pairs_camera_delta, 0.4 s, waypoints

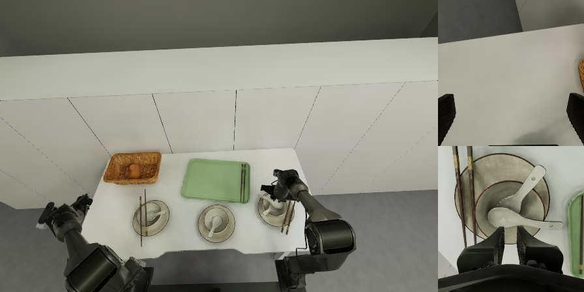R 266 244 896, 5 59 81, -93 -26 25, 14. L -565 291 794, -36 32 87, 20 -89 41, 99. Camera 987, -3 -65 -76

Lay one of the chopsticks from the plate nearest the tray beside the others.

R: position x=+47 y=+72 z=-79 rotation rx=-4.1 ry=+2.4 rz=+5.0 grip=-1 | L: position x=+0 y=+0 z=+0 rotation rx=+0.0 ry=+0.0 rz=+0.1
